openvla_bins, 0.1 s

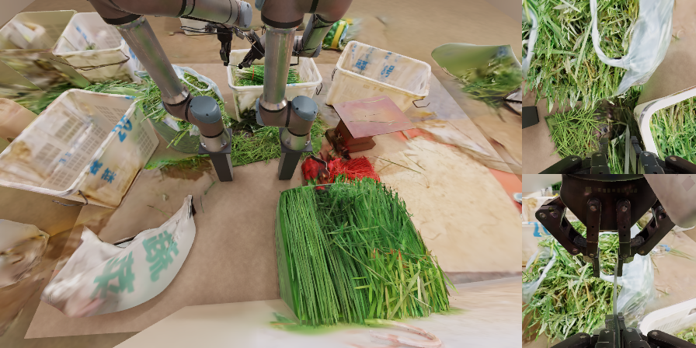R -112 -608 987, -75 22 62, 13 -88 46, 5. L -191 -621 973, -11 46 88, 18 -87 47, 25. Camera 1147, 3 -47 -88

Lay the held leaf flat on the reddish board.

152 130 128 128 128 128 0 105 131 121 128 123 117 76
